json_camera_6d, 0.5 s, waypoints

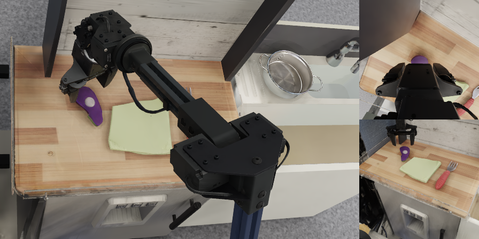R -144 -52 759, -31 43 85, 75 -44 50, 54. Camera 717, 31 -43 -85
{"arm": {"position": [-0.144, -0.052, 0.759], "rotation": [-0.586, -0.789, 0.184, 0.746, -0.438, 0.501], "gripper": 0.054}}

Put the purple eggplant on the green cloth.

{"arm": {"position": [-0.152, -0.037, 0.788], "rotation": [-0.586, -0.790, 0.181, 0.746, -0.439, 0.500], "gripper": 0.050}}
